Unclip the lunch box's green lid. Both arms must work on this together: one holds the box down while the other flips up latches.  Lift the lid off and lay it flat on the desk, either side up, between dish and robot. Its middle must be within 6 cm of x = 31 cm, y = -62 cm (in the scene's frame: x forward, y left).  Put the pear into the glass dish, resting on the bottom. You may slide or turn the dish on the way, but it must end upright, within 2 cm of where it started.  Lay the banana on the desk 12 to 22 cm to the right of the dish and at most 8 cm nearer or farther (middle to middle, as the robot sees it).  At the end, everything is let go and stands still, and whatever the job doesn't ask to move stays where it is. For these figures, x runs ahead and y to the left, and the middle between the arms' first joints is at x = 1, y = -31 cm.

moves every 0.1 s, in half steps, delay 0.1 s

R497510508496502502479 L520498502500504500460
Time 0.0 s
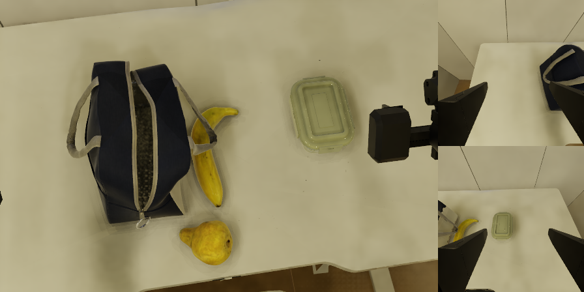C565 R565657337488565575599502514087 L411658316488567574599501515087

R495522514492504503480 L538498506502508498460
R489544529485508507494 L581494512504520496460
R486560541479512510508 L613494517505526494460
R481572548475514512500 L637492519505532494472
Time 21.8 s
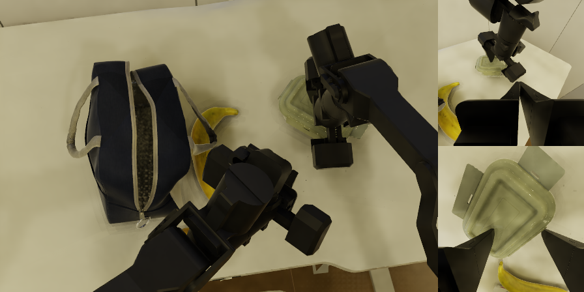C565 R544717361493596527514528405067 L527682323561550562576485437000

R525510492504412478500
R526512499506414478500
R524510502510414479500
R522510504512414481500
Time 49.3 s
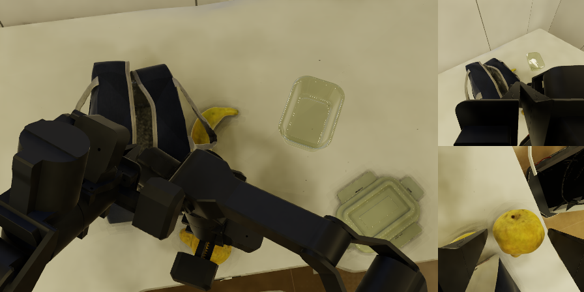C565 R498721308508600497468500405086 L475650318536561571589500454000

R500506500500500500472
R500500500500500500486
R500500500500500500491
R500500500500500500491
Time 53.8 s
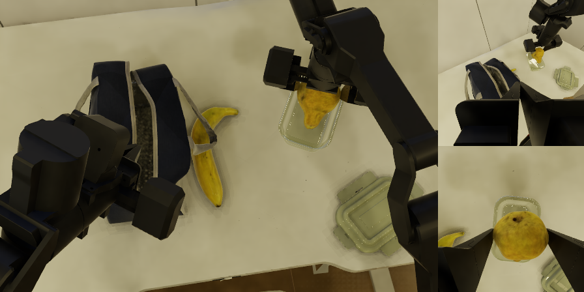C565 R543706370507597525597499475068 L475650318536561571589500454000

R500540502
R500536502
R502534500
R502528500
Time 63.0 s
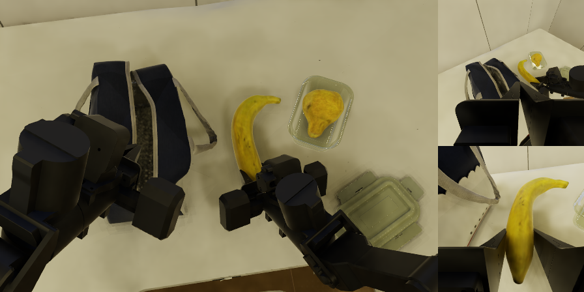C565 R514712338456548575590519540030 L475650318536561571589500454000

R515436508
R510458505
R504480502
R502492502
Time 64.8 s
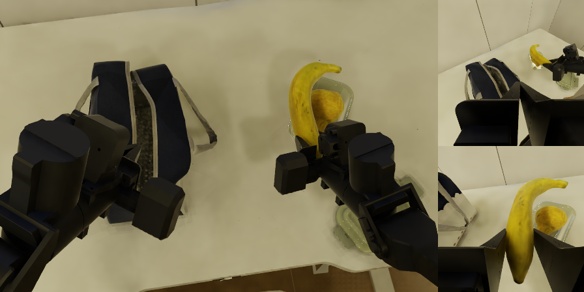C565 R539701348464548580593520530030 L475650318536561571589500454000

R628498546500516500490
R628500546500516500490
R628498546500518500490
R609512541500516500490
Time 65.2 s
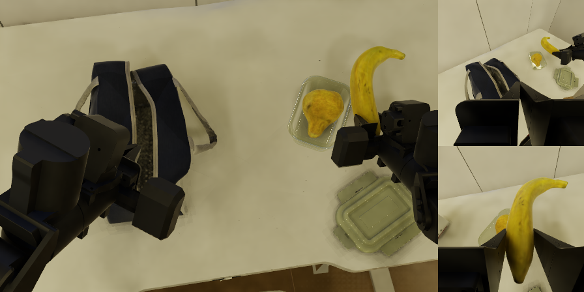C565 R564701357473548583596521519030 L475650318536561571589500454000

R589522535500512500490
R558542524500506500490
R539552516500504500490
R517566508
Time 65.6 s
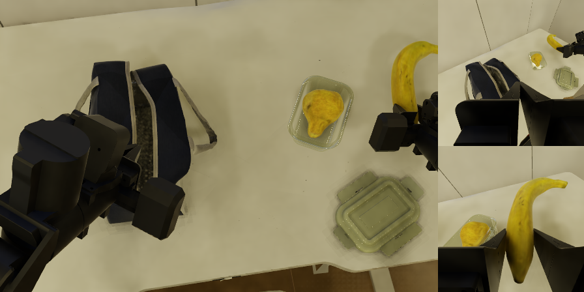C565 R580706363479548585597522511030 L475650318536561571589500454000

R510570505
R502574502
R500572502
R500556500
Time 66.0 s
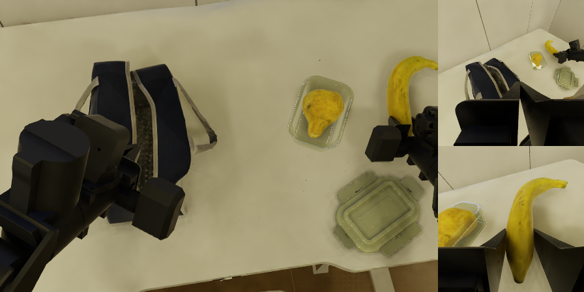C565 R581720364480548585597522511030 L475650318536561571589500454000

R500536500
R500518500500502500523
R500506500500502500523
R502502500500502500518
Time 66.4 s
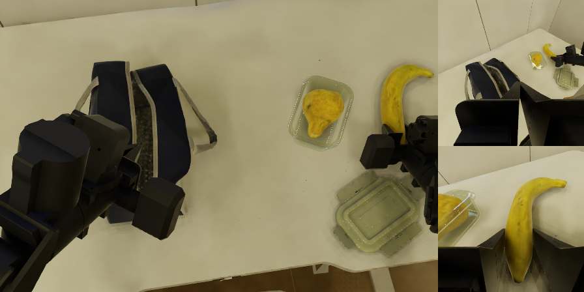C565 R581726364480548585597522511044 L475650318536561571589500454000

hold
hold
hold
hold
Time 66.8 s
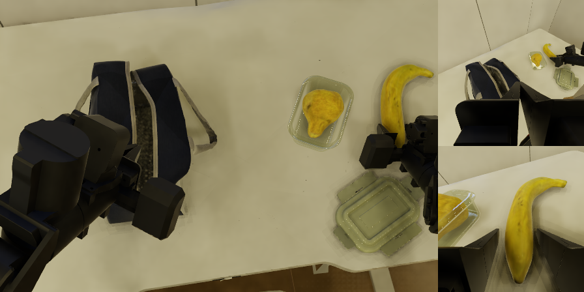C565 R581726364480548586597521511053 L475650318536561571589500454000

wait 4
R503488490
R504472484
R504450474
R505434466498498500500
R498416462485500492533
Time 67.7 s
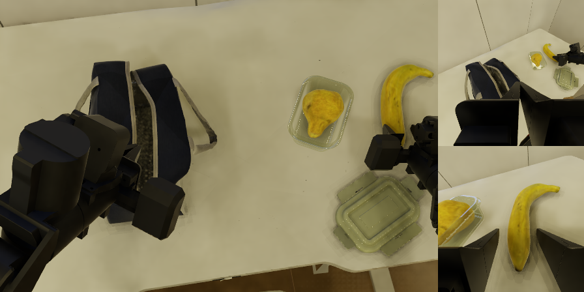C565 R582720360480548585597522510053 L475650318536561571589500454000

R488400463475502484533
R476386461464502478520
R476380459460502476500
R477390464462502476500
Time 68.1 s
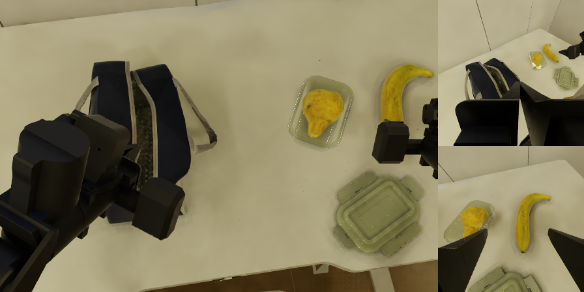C565 R579700353487566574599513506086 L475650318536561571589500454000

R479404468468502479500
R484436478477502486500
R491460485487502493500
R499484494494502497500
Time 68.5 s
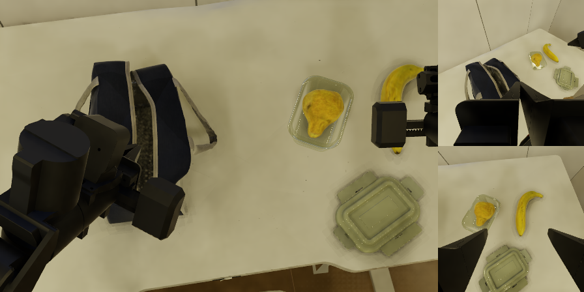C565 R576683348497580560600500504086 L475650318536561571589500454000

R498492498
hold
hold
hold
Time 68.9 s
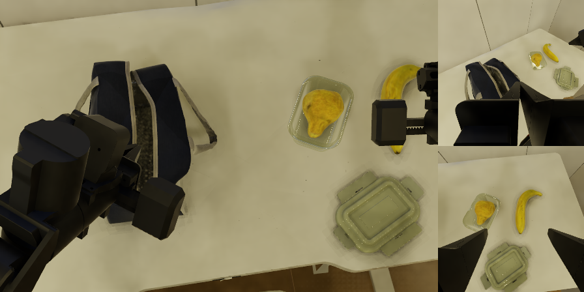C565 R575682347498581558600500504086 L475650318536561571589500454000

hold
hold
hold
hold
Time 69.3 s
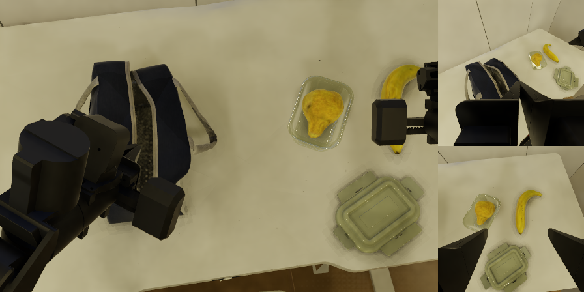C565 R575682347498581558600500504086 L475650318536561571589500454000

hold
hold
hold
hold
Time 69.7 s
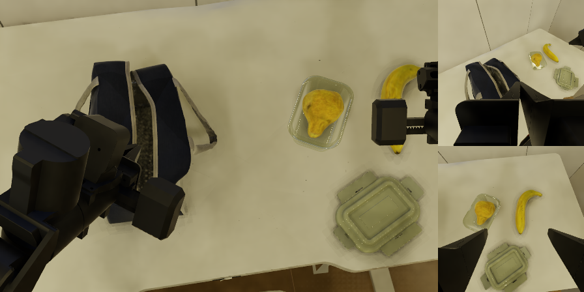C565 R575682347498581558600500504086 L475650318536561571589500454000

hold
hold
hold
hold
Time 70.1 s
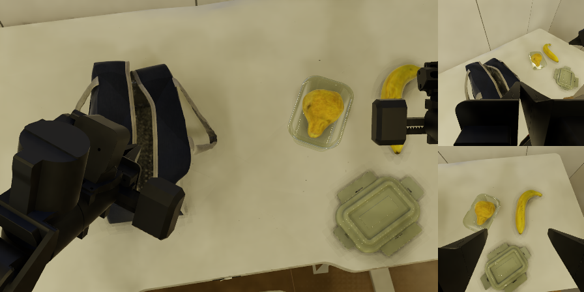C565 R575682347498581558600500504086 L475650318536561571589500454000

done
